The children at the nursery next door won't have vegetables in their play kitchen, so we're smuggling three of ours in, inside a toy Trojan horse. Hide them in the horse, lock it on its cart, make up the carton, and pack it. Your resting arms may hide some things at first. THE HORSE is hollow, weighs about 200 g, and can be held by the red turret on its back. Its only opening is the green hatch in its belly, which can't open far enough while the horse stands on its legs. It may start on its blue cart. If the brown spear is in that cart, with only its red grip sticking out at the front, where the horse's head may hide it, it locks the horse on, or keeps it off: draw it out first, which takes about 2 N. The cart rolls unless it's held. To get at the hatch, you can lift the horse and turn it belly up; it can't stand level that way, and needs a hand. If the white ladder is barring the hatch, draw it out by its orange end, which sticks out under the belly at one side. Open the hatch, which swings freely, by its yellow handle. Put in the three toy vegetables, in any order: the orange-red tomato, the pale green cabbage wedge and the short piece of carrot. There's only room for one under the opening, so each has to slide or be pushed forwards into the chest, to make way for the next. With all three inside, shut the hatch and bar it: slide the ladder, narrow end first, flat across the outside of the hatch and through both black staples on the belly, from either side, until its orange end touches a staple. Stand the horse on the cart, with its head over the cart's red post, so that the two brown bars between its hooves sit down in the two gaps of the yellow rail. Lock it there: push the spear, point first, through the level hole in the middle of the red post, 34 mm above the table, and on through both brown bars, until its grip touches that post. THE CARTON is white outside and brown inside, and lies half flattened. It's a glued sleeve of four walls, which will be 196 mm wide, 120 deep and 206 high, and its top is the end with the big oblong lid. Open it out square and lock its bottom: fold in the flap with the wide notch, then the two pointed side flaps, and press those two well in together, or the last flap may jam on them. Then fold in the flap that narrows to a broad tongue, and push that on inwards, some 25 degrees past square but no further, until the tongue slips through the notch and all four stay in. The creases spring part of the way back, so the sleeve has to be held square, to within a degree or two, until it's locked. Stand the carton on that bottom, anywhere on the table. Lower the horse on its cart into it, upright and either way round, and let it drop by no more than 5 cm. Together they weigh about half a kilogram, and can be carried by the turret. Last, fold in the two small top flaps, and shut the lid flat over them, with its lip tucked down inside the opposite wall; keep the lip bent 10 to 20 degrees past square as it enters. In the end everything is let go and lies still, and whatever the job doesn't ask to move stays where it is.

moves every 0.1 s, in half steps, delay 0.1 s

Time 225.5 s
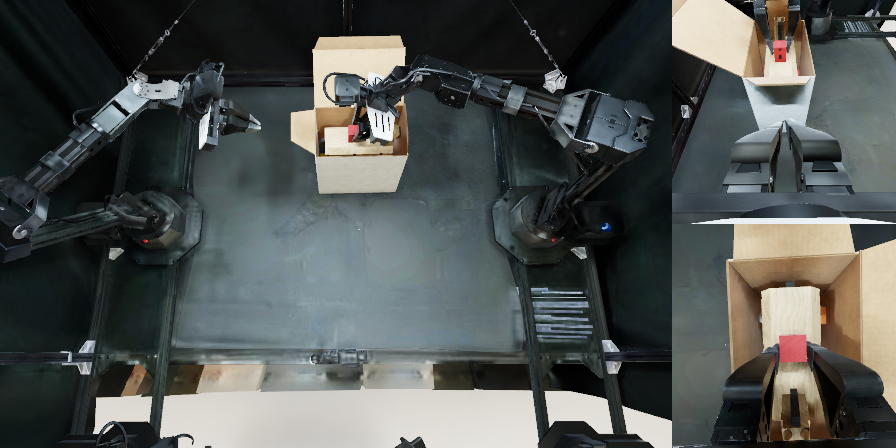C572 R512710367451587496497503600024 L463695365586551501500499600000

R500522500
R500524500
R498524501
R500526500
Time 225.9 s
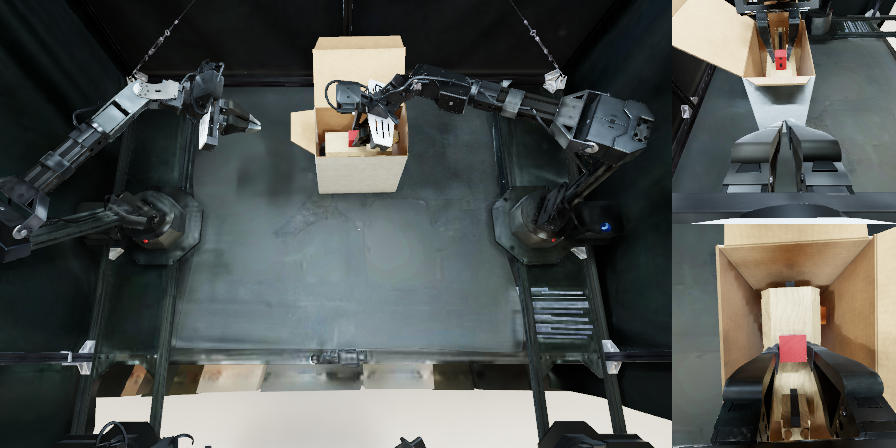C572 R512715366450586496497502600024 L463695365586551501500499600000

R500526500
R499520503
R498514501
R499512503
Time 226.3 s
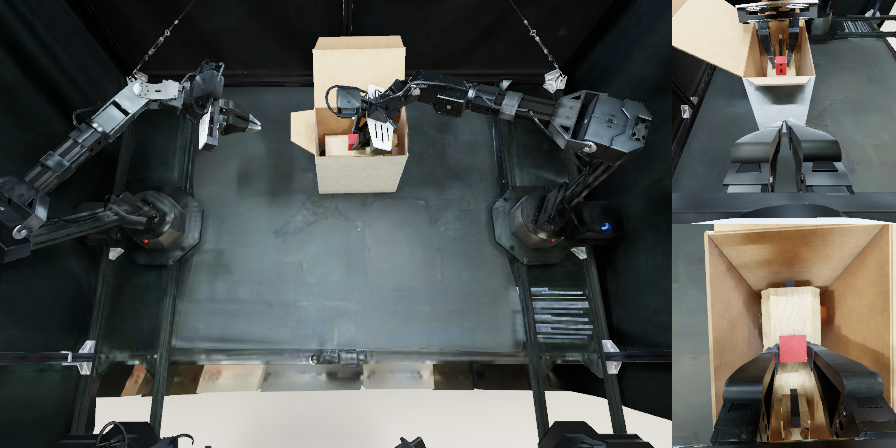C572 R512717367449586496497503600024 L463695365586551501500499600000

R501510502
R502510499
R501508502
R501506502
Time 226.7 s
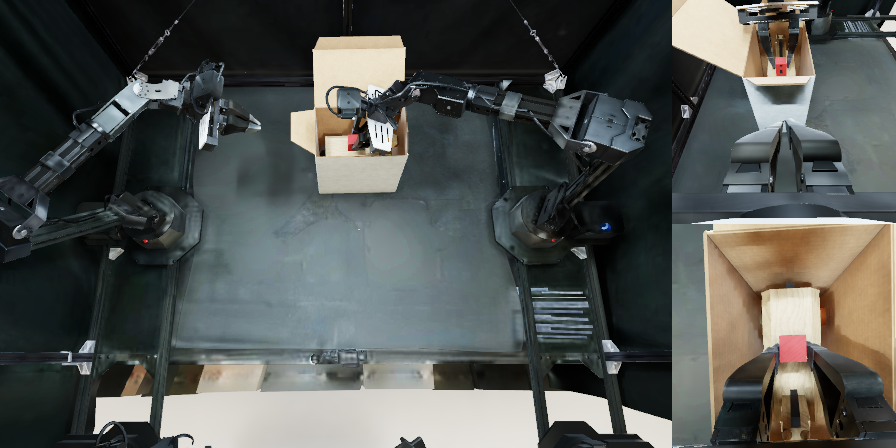C572 R512717366449586496497503600024 L463695365586551501500499600000

R501508502
R501506502
R501506502
R501508502
R501506502
R501506502
R502508499
R501508502
R503508501
R503508501
R502506499
R503508501
R502508499
R502506499
R502508499
R503506501
R503508501
R503508501
R503508501
R503508501
R502508499
R503506501
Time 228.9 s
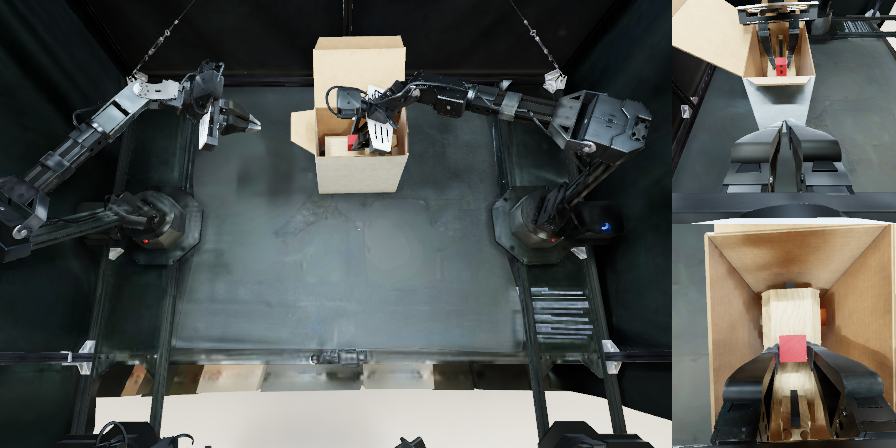C572 R511717366448586496497503600024 L463695365586551501500499600000

R502508499
R502506499499500496515 L515504499499500492500
R502506499499500496515 L529510498501500485500
R501494504499502496512 L547520499498500473500
R500476506 L559524499498502467500
R498448507 L562522500496502467500
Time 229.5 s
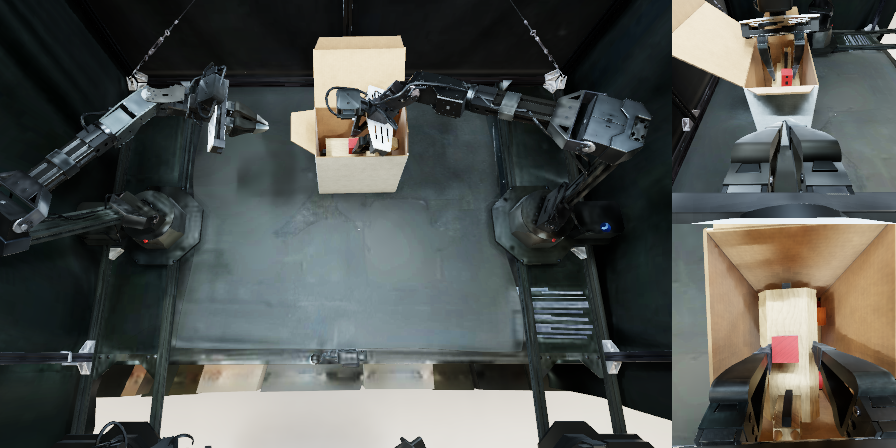C572 R512717366450587496497503600038 L469698366592539501500496600000

R498428507502502499500 L561518498494500472500
R498402507503502501462 L554508497494500485500
R500384506503502501462 L551500494495502493500
R510376505501502504477 L545482496499502509500
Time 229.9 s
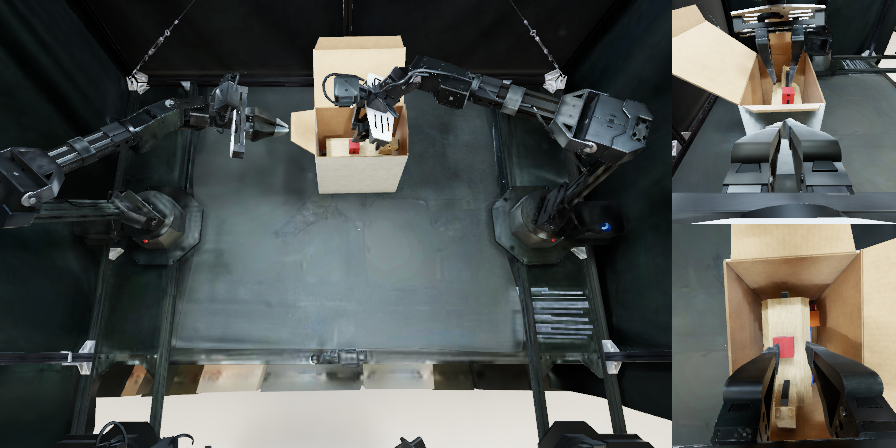C572 R511704367451587496498503600004 L479701367596529501499499600000

R521378505502502506500 L542466497501502519500
R555406503502502512500 L538462498504502526500
R588436505502502516500 L535466497506502528500
R607468505500502522500 L532472499509502524500
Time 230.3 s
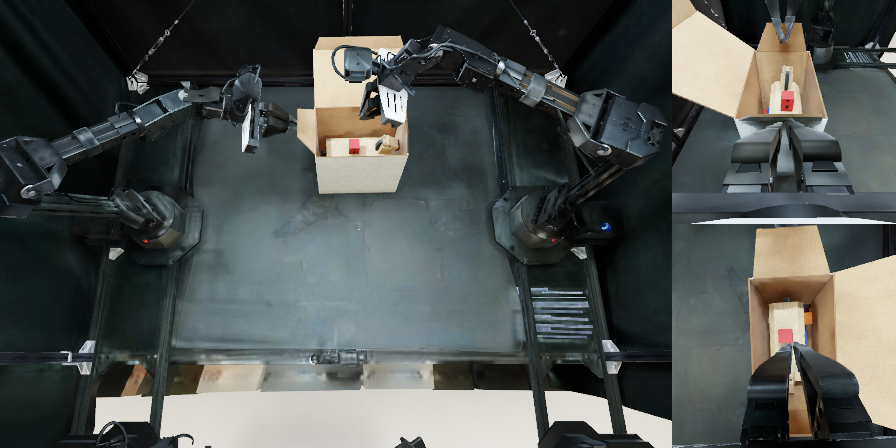C572 R519687367446584497497502600000 L485697367590543500499502600000

R612490502500502522500 L527474498510504520500
R613498500498504522500 L521480499508504514500
R611500501498504522500 L516482496505504509500
R585526498497504527500 L510484498505502502500
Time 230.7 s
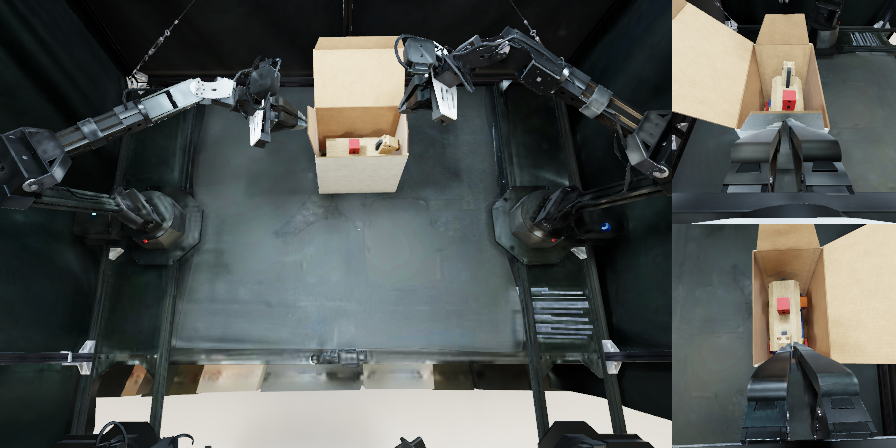C572 R539684367434575498497500600000 L488695367585552501499500600000

R557550498496502529500 L507486497
R523566500494502528500 L507486495
R504570499490504525500 L507486495
R487548501491504516500 L507486495
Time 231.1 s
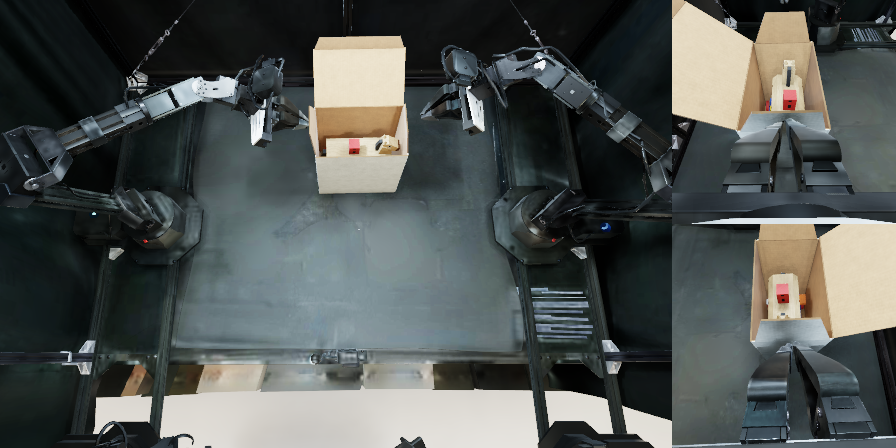C572 R546693367421561499498499600000 L488695367585553501499499600000

R480524497493502509500 L507486495
R480510497493500505500 L507484495
R483510496494500502500 L507484495
R479512495 L515486494501502502500
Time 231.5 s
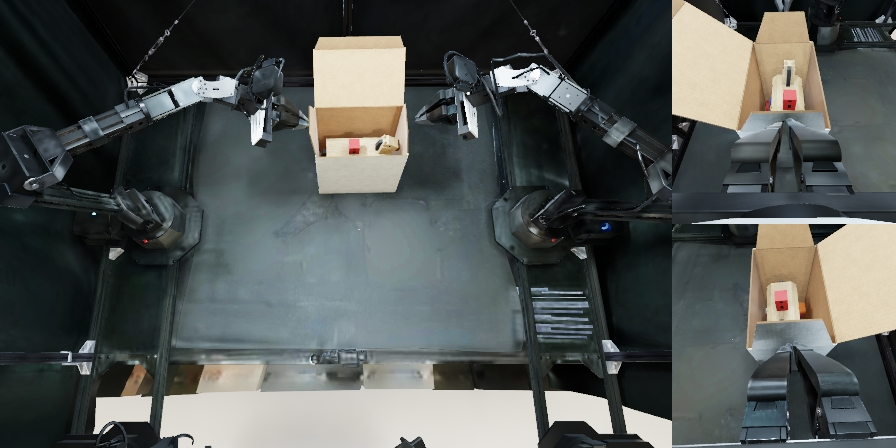C572 R543693367418557500499499600000 L488695367585553501499499600000

R470512494 L524484495501502504500
R459514494496498495500 L537486495503502507500
R450514498497498493500 L543490494504502511500
R447520496498498488500 L545496494504504511500
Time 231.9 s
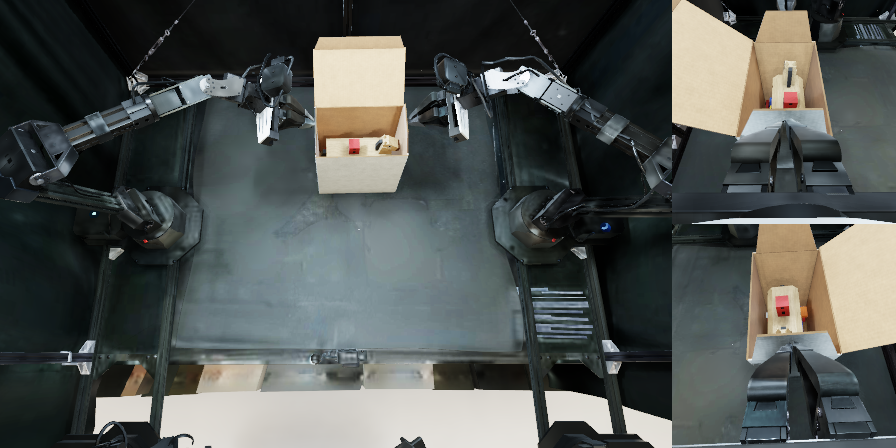C572 R538695367419559499499500600000 L492695368581558501498500600000

R450528498497498486500 L544500496504504509500
R459534498499498487500 L541506495503504507500
R466536500500498489500 L537512497503502507500
R476536498498498490500 L532514494505502507500
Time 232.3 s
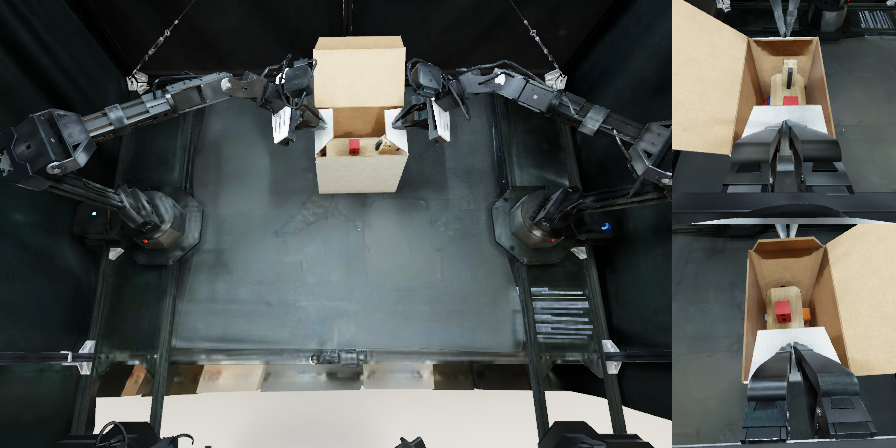C572 R531700367423564499499500600000 L499698368577564500499500600000

R482534498499500492500 L528514496504502505500
R488528496497498493500 L521512494
R490524497498500494500 L518508495503502503500
R493518498 L513504495
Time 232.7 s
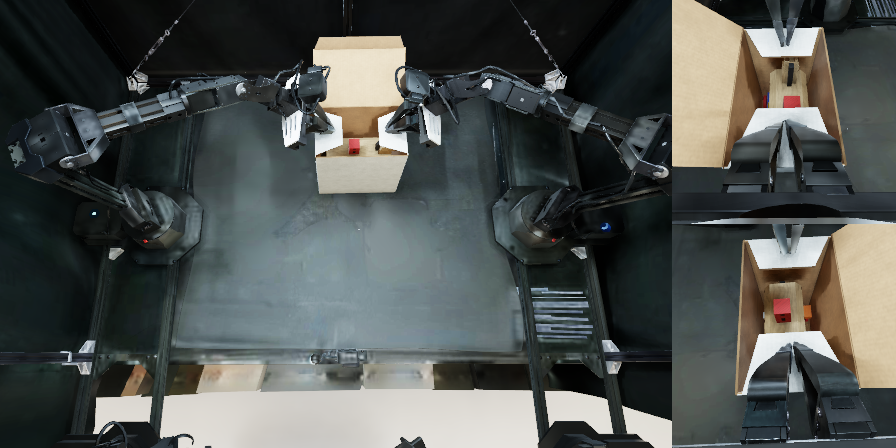C572 R529704367425567499499499600000 L502703368574567501499499600000

R495512498 L511498494
R497510497 L509492495
R497510497 L507490495
R517494500497498499500 L506490493
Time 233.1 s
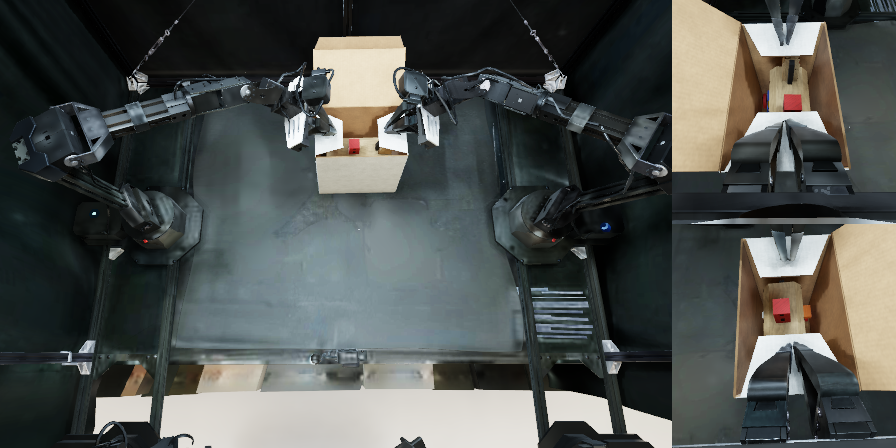C572 R529704367425567500499499600000 L502704368574568501499499600000

R539478502496498501500 L506490493
R567452507497500508500 L488474492
R585440510495502510500 L468458489
R565452525482514509528 L440434488
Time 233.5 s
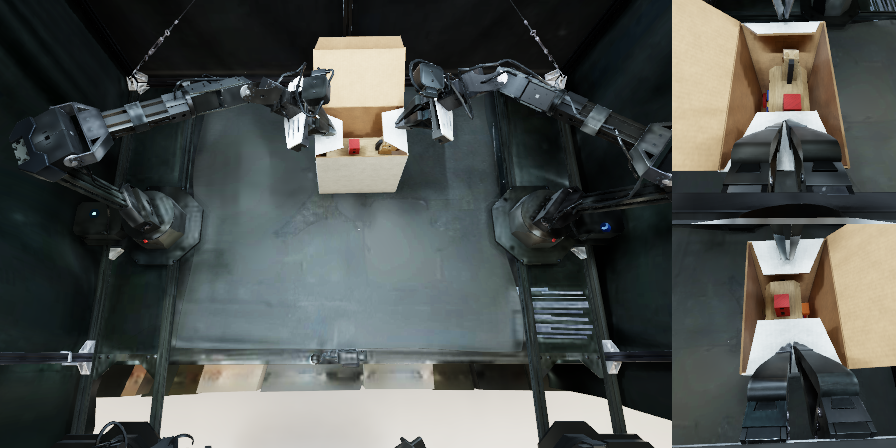C572 R540694369422563500499500600004 L499701366573568500501499600000

R540472538466526506528 L419424490
R514488537451534506520 L411434485
R502492533445538508500 L410450476502498499500
R498496529439538508500 L422468474
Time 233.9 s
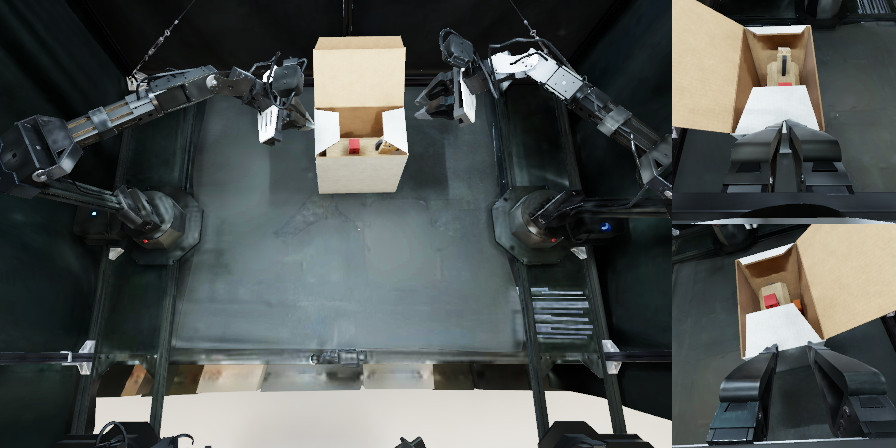C572 R544691374420559500517523596028 L487692364573568500500499600000

R497496527439536508500 L433476476
R498496529437536509500 L451486484
R496496529437534509500 L466486489
R498496529437532509500 L481492494
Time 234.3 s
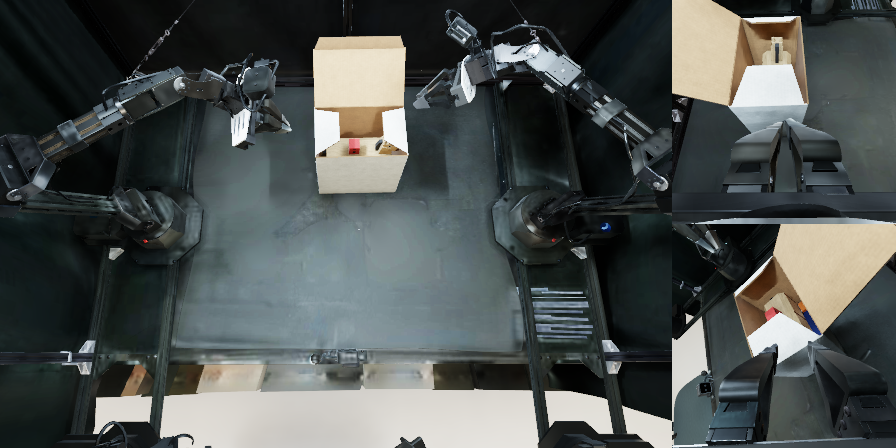C572 R543690378416555497535558574028 L478690361573568500500499600000

R498494529439532508500 L490494497
R498494529437532509500 L497496497
R498494529437530509500 L497496499
R498492529438530511500 L497494499
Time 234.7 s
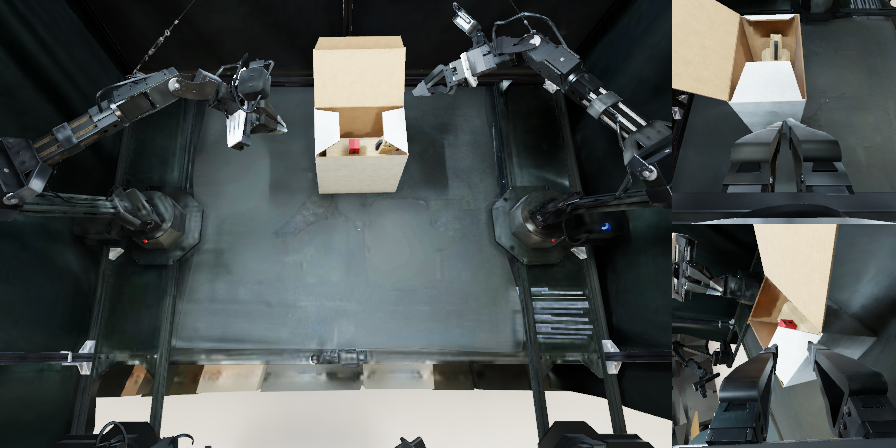C572 R543689383413549495544582537028 L477690361573568500500499600000

R499494530438528511500 L497494499
R499494530436528511500 L497494499
R500494528433526510500 L497494499
R501494530436524511500 L497494499
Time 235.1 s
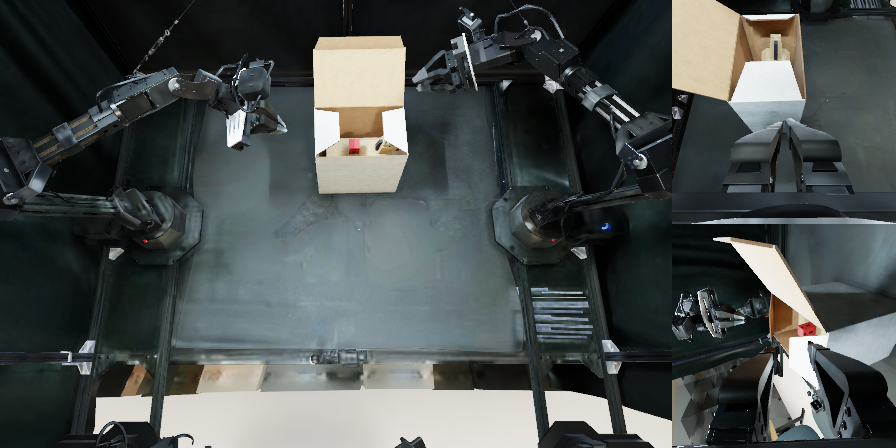C572 R543688388409541494541591494028 L477690361573568500500499600000

R501494530436524511500 L498494501
R501494530436522511500 L497494499
R501494530434520512500 L498494501
R501492530435520514500 L497494499
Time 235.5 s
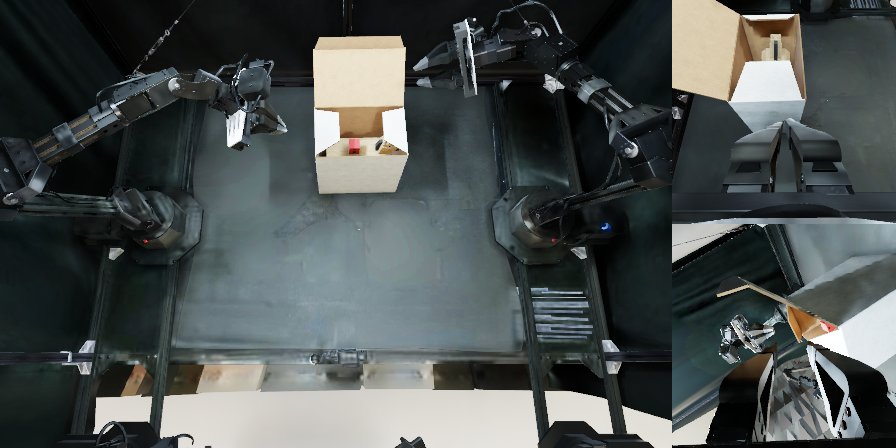C572 R544688393406532493532582452028 L477690361573568500500499600000

R501492530435520514500 L497494499
R501492530435518514500 L497494499
R502496527433514515500 L497494499
R502496529433514515500 L497494499
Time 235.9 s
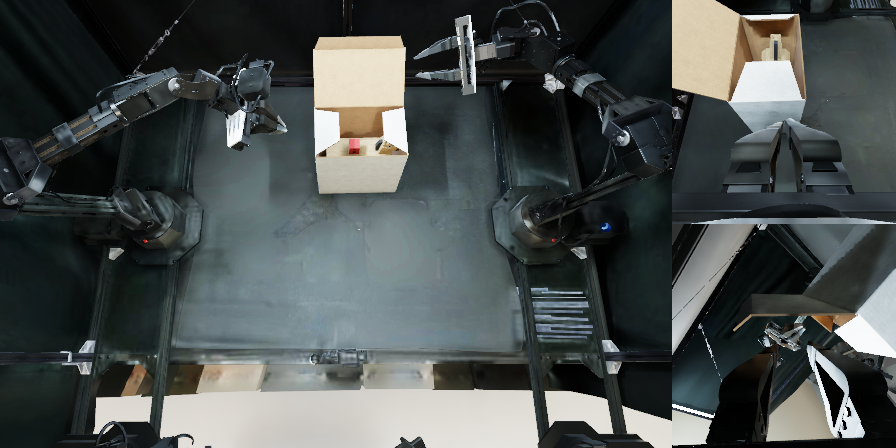C572 R544687398403522493518557420028 L477690361573568500500499600000

R502494529431514515500 L497494499
R502494527431512515500 L498494501
R504494528432510517500 L497494499
R504494528435508516500 L497494499
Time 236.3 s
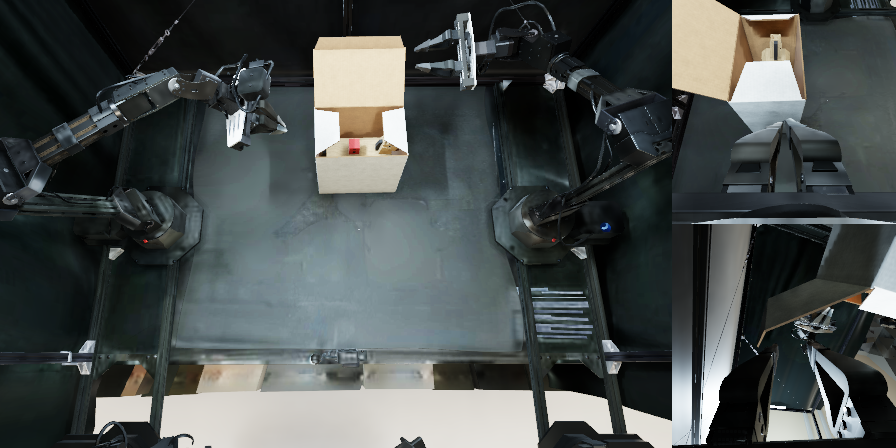C572 R544686403401510495507514401028 L477690361573568500500499600000

R504496526439506514500 L497494499
R504496528450506515500 L497494499
R504492528458504514500 L497494499
R503490531476504509500 L500494500
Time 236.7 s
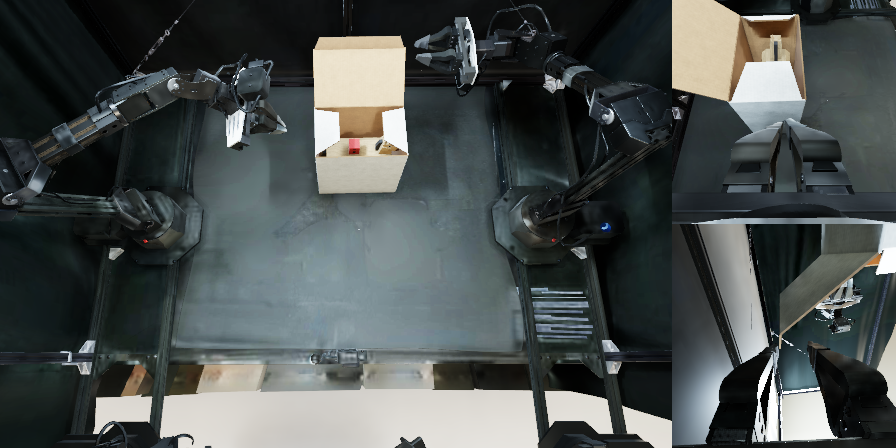C572 R544686407400502497503485401028 L476689360574568501500499600000

R502490529489502506500 L500498500
R503492520496500506500
R504496509
R504498505
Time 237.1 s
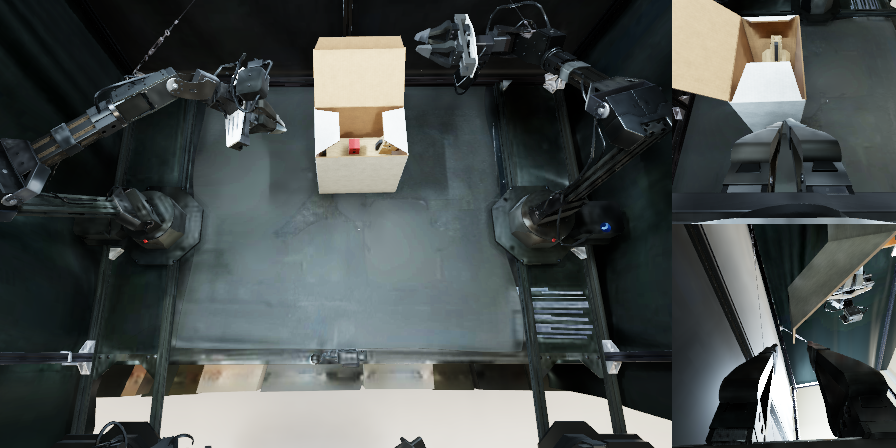C572 R545685410400501498502483401028 L476689361574568501500499600000

R501498504
R503496503
R503496503
R503496501
R501496502
R503496503
R503496501
R503496503
R503496503
R503496501
R501496502
R503496503
R503496501
R501496502
R501496502
R503496501
R503496501
R503496501
R503496501
R503496503
hold
R501498504
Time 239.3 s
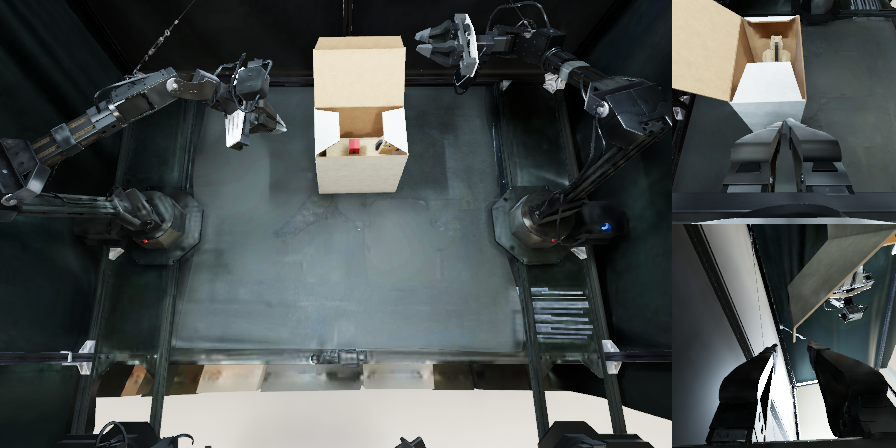C572 R545685410400500498502483402028 L476689361574568501500499600000

hold
R501496502
R491496499
R480492499501500502500
R467490498
R457490493503498501500
R457494493
R462498495
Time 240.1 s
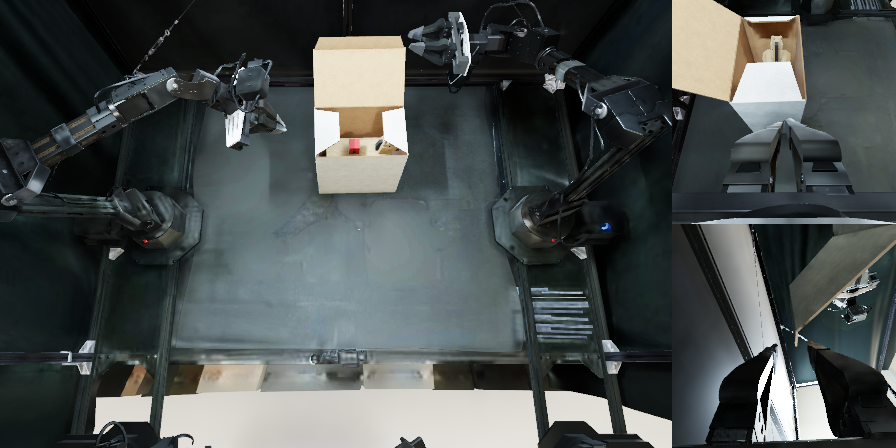C572 R538684410400500498502484401028 L476689361574568501500499600000

R471498498
R475498497
R480498497
R484496497
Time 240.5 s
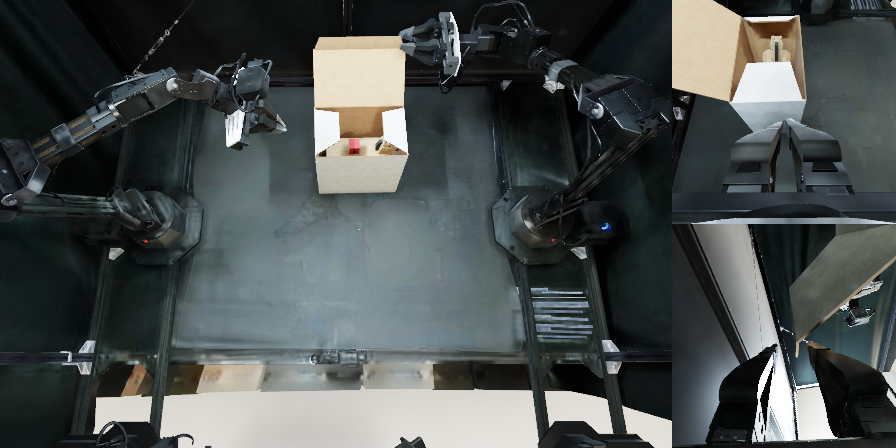C572 R535684410400500498502484401028 L476689361574568501500499600000

R490498497
R494498496
R495498498501498502472
R496498500501498502472
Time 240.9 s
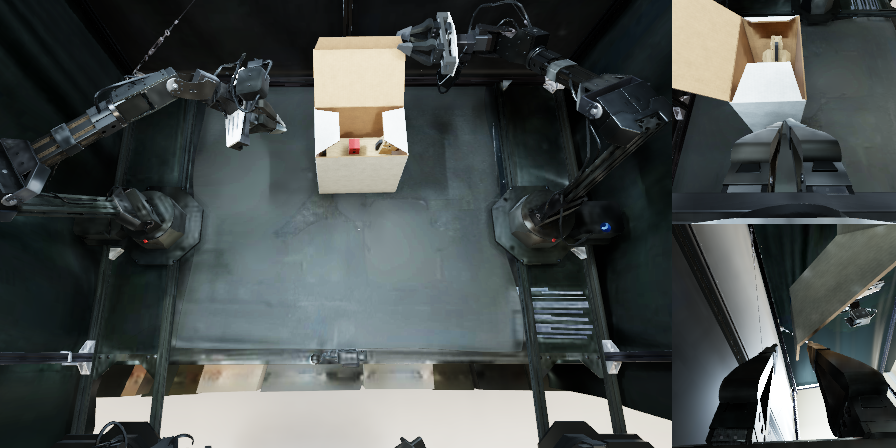C572 R534684410400500499501484401015 L476689361574568501500499600000

R494498496501498502485
R497496499
R497496499
hold
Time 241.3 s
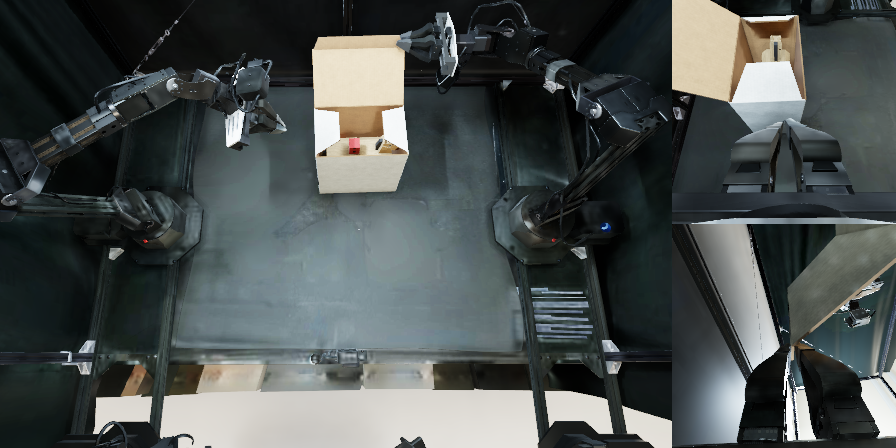C572 R534684410400500498502485401003 L476689361574568501500499600000

R497496499
hold
R498490490513498501498
R499486481526498501498
R500476466541498502498
R500472455552498502498
R501474451556498502498
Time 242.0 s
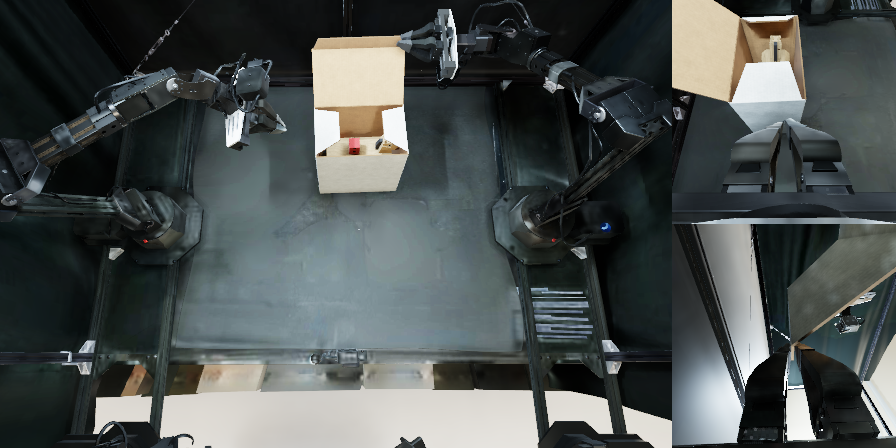C572 R534679405400499498502512401003 L476689361574568501500499600000

R500474449556498502498
R500478449556498500498
R500480449556500500498
R500486449558498500498
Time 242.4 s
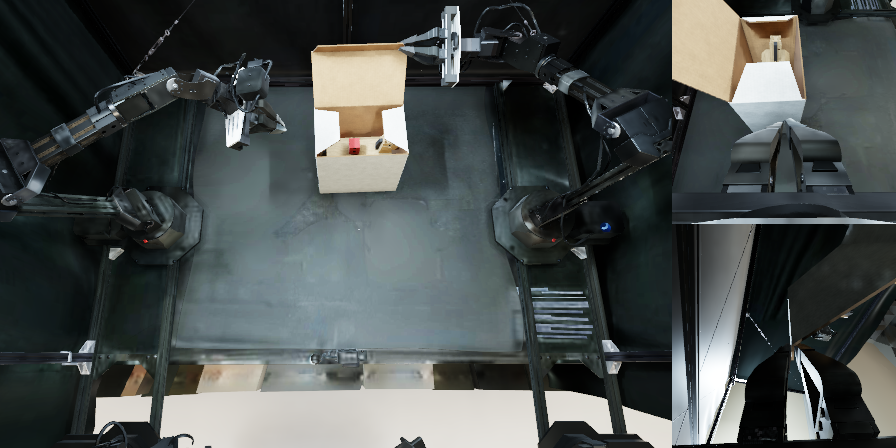C572 R534675398400499498502542409003 L476689361574568501500499600000

R500490449558498501498
R502494450558498501498
R502498450556500500498
R502500448556500500498
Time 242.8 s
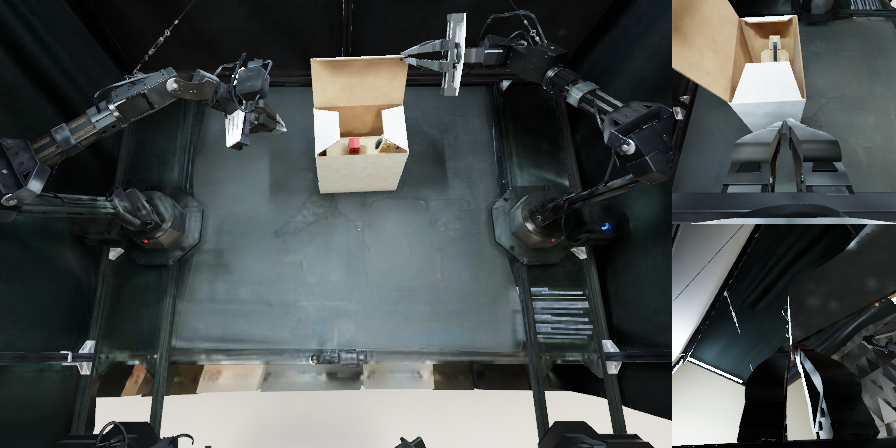C572 R534672389400500497501576434003 L476689361574568501500499600000

R502504448556500500498
R500508449556498502498
R501510451556498502498
R500514449556498500498
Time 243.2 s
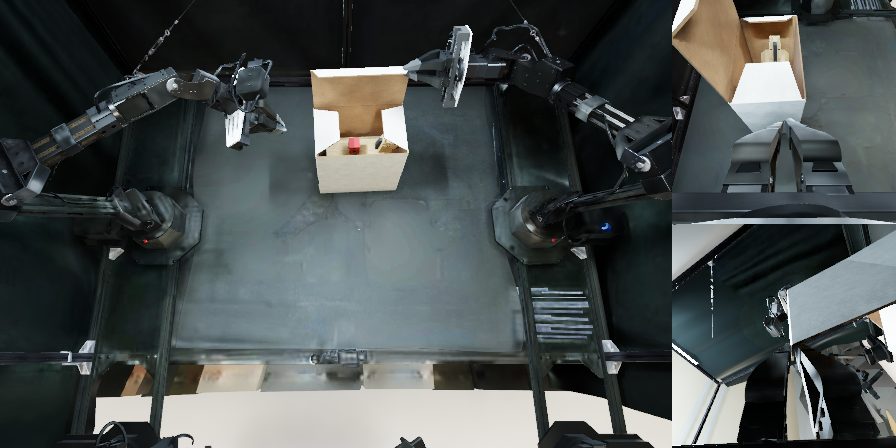C572 R535673380400499497500594466003 L476689361574568501500499600000

R501516446556498500498
R502518448558500500498
R501522451556500502498
R501526452556498502498
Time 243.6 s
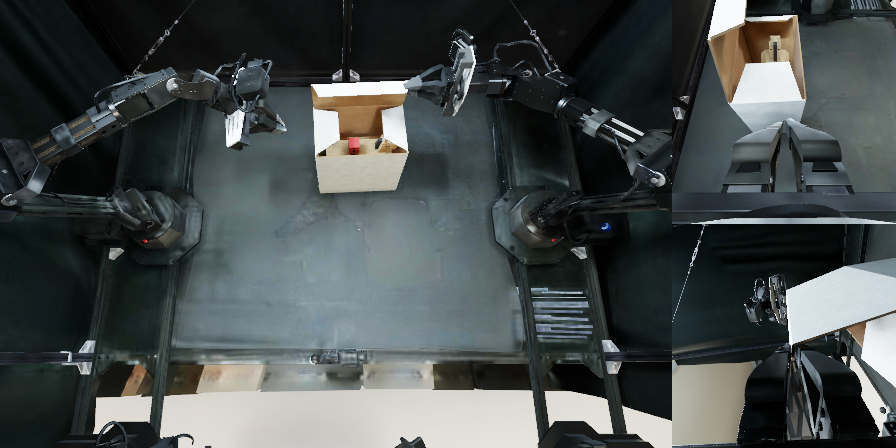C572 R535675373400500498500600498003 L476689361574568501500499600000

R500530455556498500498
R500530455556498500498
R499532453556498500498
R500534460556496500498
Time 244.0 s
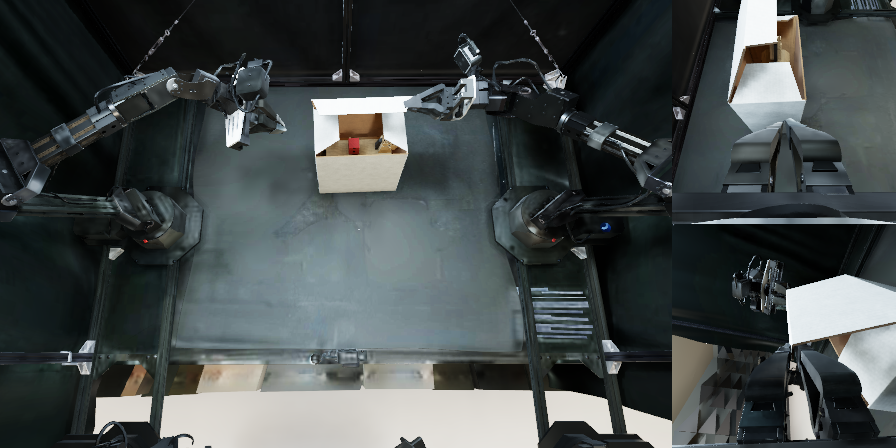C572 R535679365400500498499592539003 L476689361574568501500499600000

R498536462556496500498
R498534467556496500498
R499536468555498498498
R500536472555498498498
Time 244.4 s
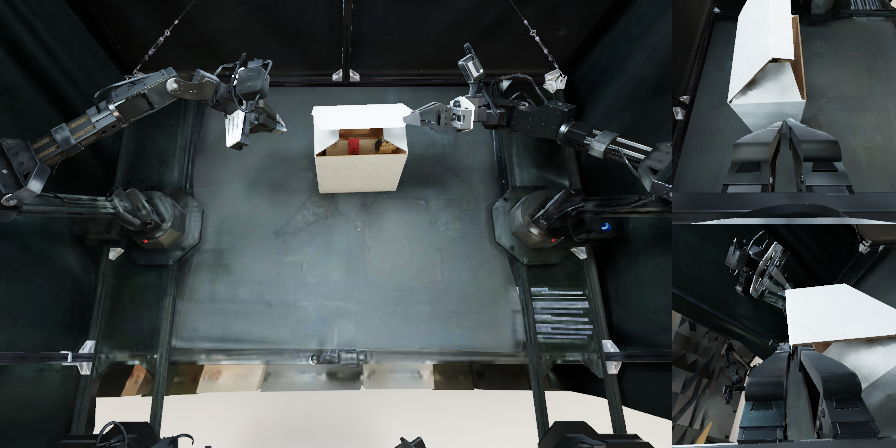C572 R535683361400500499499575566003 L476689361574568501500499600000

R500538472556496500498
R500538477553496499498
R499536479549496499498
R499530485542498499498
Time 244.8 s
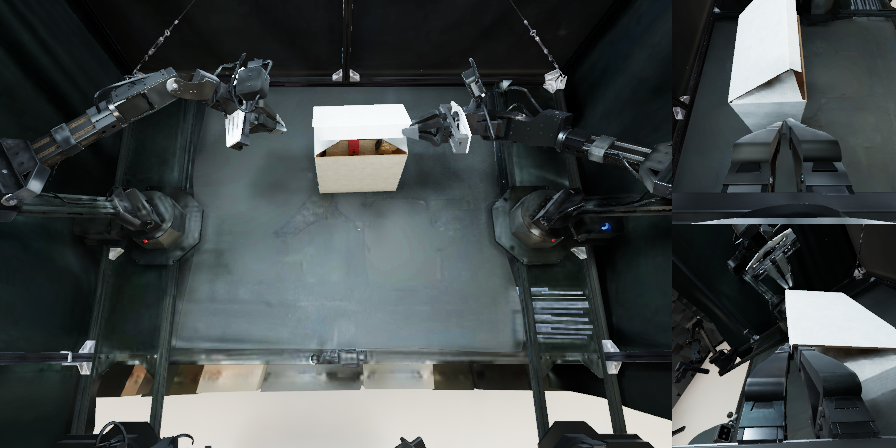C572 R535688357400500498498548588003 L476689361574568501500499600000

R501526491534498500498
R502520493523498500498
R500514496517498500498
R500510496511500500498
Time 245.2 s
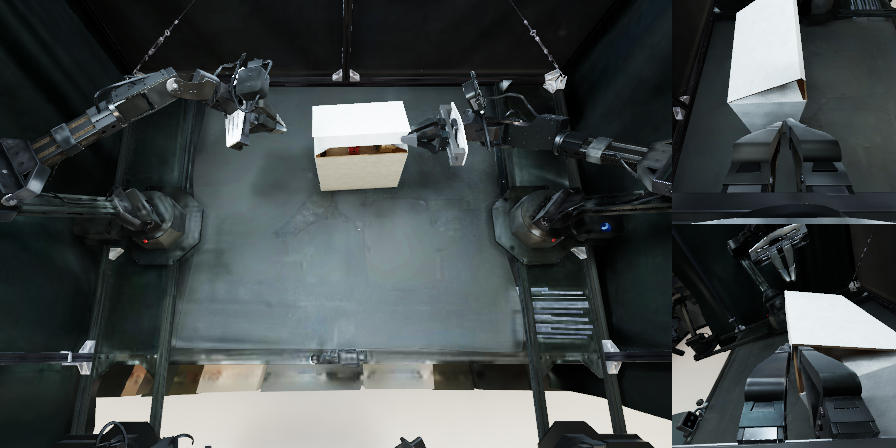C572 R535691356400500498498533594003 L476689361574568501500499600000

R499508498
R499506496
R501506497
R500508496
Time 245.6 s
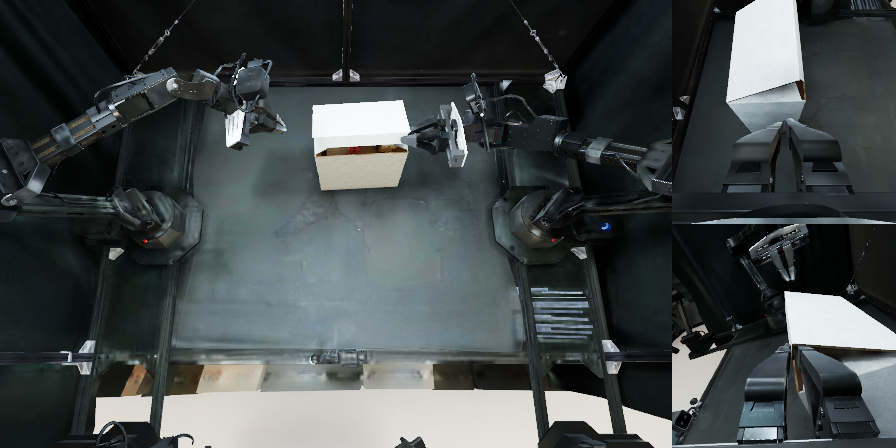C572 R535691356400500498498532595003 L476689361574568501500499600000

R499506498
R500506496
R501508497
R499508498
R500506496
R501506497
R500506496
R500506496
R501506497
R501506497
R500506496
R500506496
R501506497
R500506496
R500508496
R501506497
R501506497
R501506497
R499508496
R501506497
R500510496516496498498 L510500503
R500514496529496498498 L519500506501498502500
R500522496544494498498 L533498509
R500526494553494499498 L544494509
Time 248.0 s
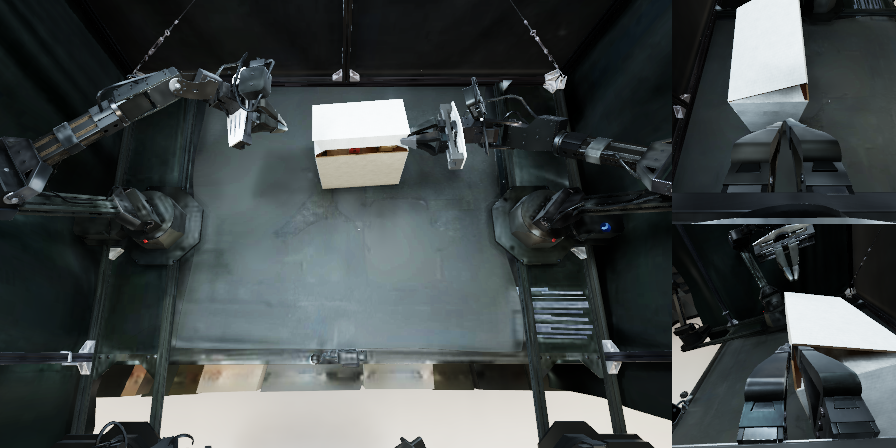C572 R535693355400501496496513599003 L479690362573569502498499600000

R500530494543496501498 L546492508501500502500
R501528497528498500498 L544490509
R502530495517498500498 L537490507
R502528495513498501498 L530490506503500501500
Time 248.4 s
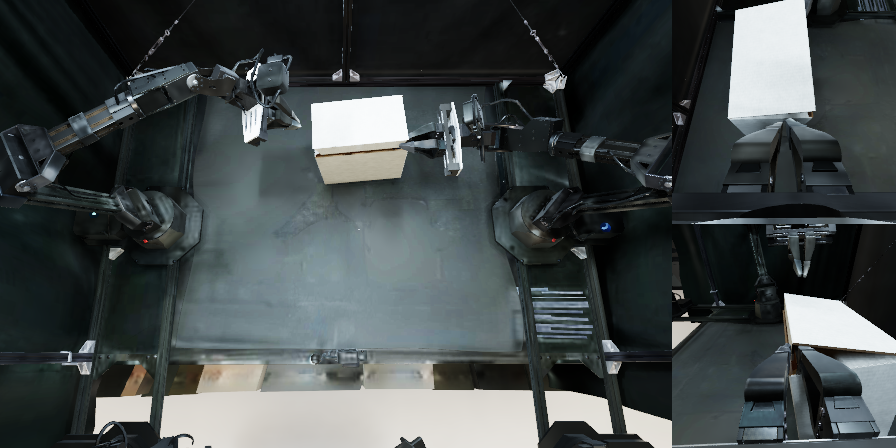C572 R535697355400502496496495600003 L485689363572570502498499600000

R503530492506498500498 L523490504
R503528490 L518490502
R502528493 L511492502
R501530491 L506494500
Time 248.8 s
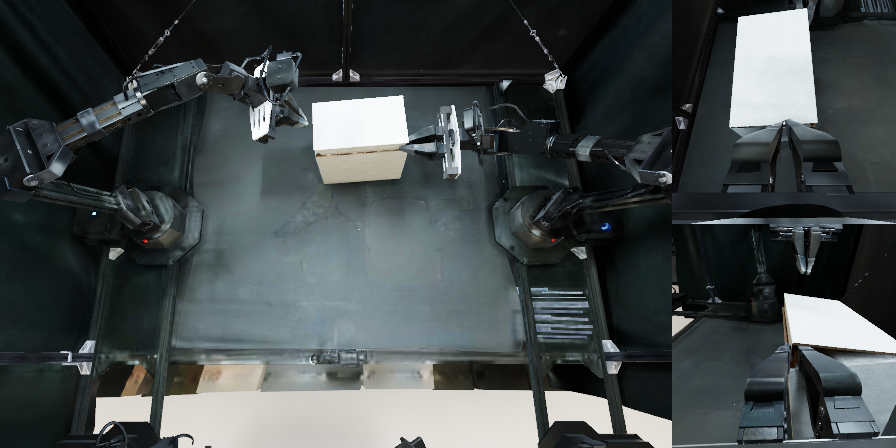C572 R535699355400499497497491600003 L487688364571570503498498600000

R503530490 L506496500
R502530489 L506496498
R502530489498496494498 L525500497
R500528489500496494498 L544502492502500499500
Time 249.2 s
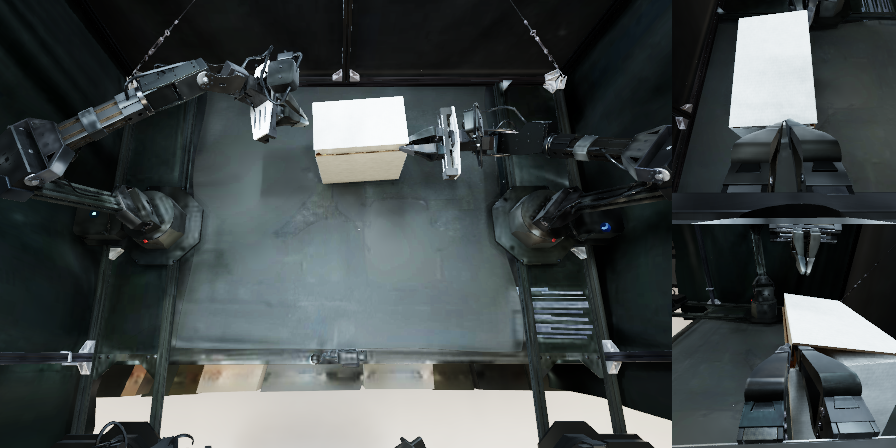C572 R535699356400498497497491600003 L489689364571570503497499600000

R500526489500496494498 L569508489503502503500
R501526491500498494498 L583510488505502502500
R500526489500496494498 L586514489507502502500
R500524489500496494498 L584518490507502502500
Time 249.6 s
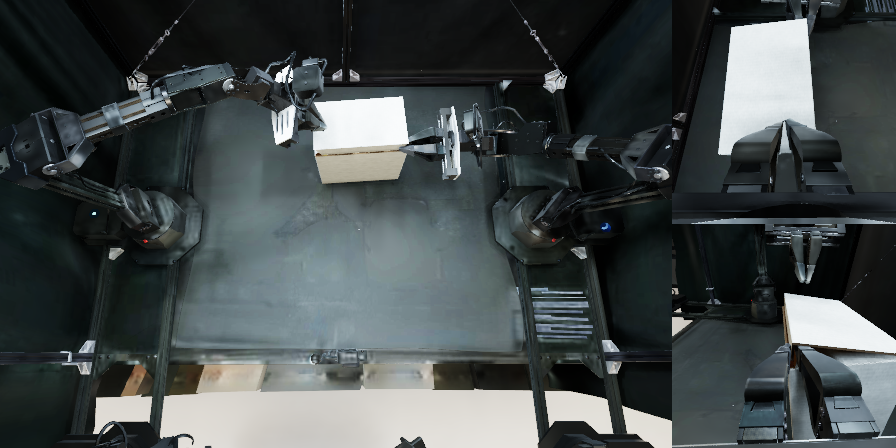C572 R535699355400498497497491600003 L501692363569572504497497600000

R501524491500496494498 L560520494506502500500
R502524493500498494498 L537522497
R501524491500498494498 L522518500
R503524490500496494498 L515520501
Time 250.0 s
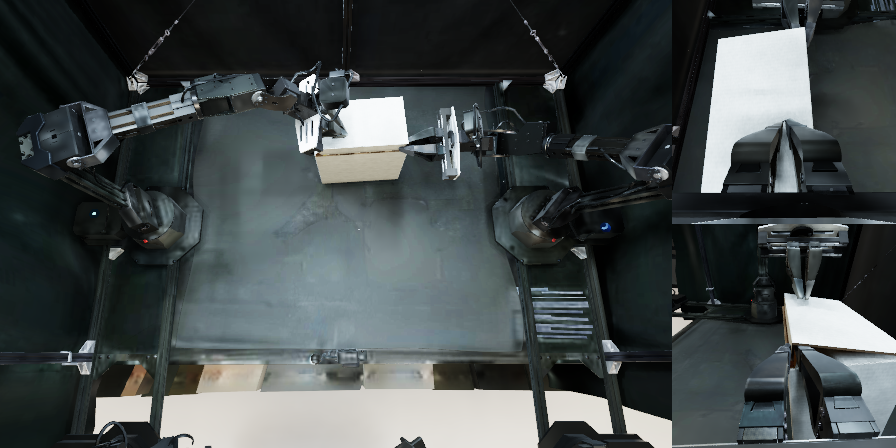C572 R535699355400498497497491600003 L509697362569572505498495600000

R503526490500496494498 L512522498
R501524491498496494498 L507524495
R501524491499498492498 L504524494
R501524491500498494498 L502526493
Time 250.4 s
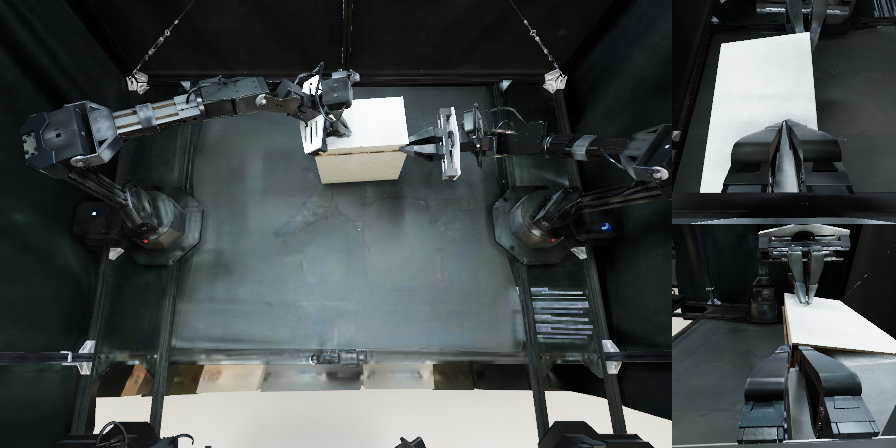C572 R535700355400498497497491600003 L510697363571570506497494600000

R501524491498496494498 L499526492498502507500
R502524489500496494498 L499524492498502507500
R500524489500496494514 L498524490498502507500
R501524491500496494507 L498524490498502507500
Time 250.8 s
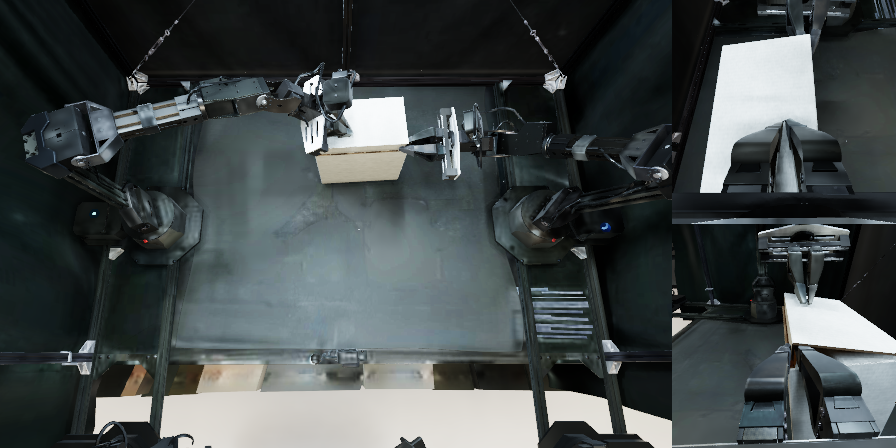C572 R535701355400499497497491600008 L511697364571570507496494600000

R501522491498496494500 L498524490498504507500
R501514491 L498522488498504505500
R502514493 L498522488498504507500
R501512491 L498522488498502507500
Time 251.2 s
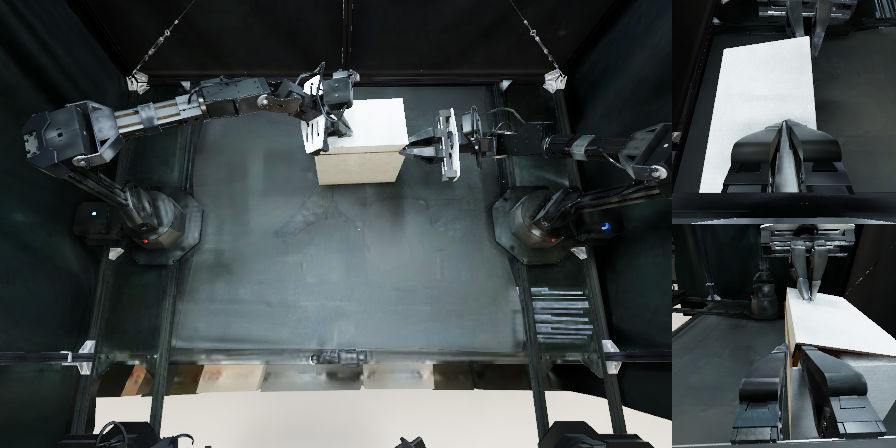C572 R535701355400500496496491599008 L511698364571570507497494600000

R501512491 L498524488498502507500
R510510492 L498522488498504507500
R519510493 L498520490500504506500
R532506494497498497500 L498520488500504506500
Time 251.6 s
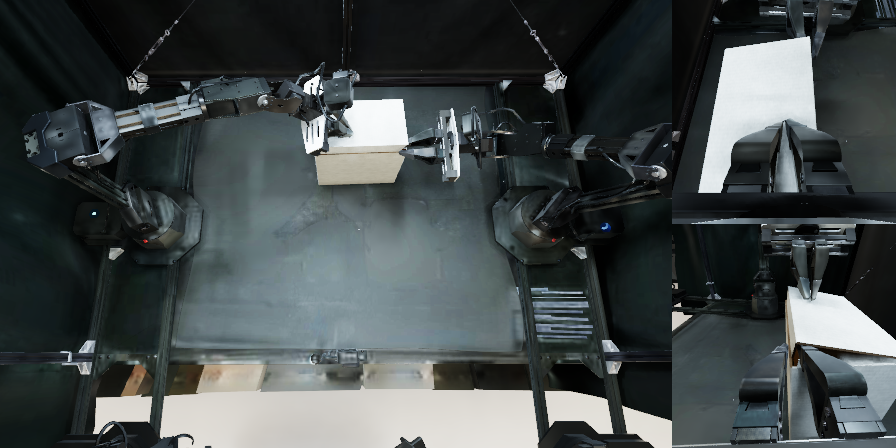C572 R537702355400501496496490599008 L511698364571571506496495600000

R538502494495498498500 L498518490
R547500493495498498524 L498518490
R549500494493498498524 L499520492498502505500
R556496496495498498513 L503520497496502506500
